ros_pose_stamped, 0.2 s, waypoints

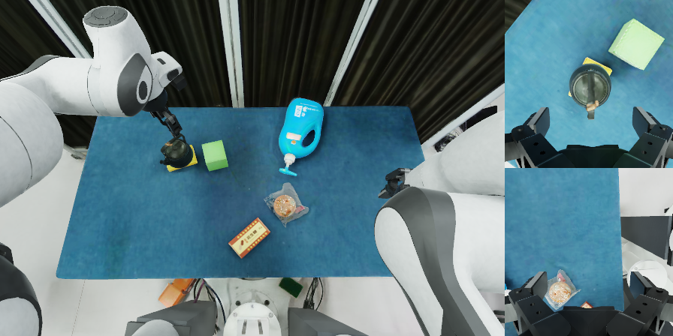R 322 -256 309, -2 0 -100, -100 2 2, 85. L 568 271 214, 0 0 -100, -65 -76 0, 85. Camera 189 6 849, 38 3 -92, 7 -100 0
right_pose: {position: {x: 0.3223, y: -0.2558, z: 0.3094}, orientation: {x: 0.701, y: -0.713, z: -0.007, w: 0.010}}
right_gripper: {position: 0.0849}
left_pose: {position: {x: 0.5681, y: 0.2713, z: 0.2144}, orientation: {x: -0.937, y: 0.349, z: 0.001, w: 0.001}}
left_gripper: {position: 0.0846}

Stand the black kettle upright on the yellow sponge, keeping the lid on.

finished: true
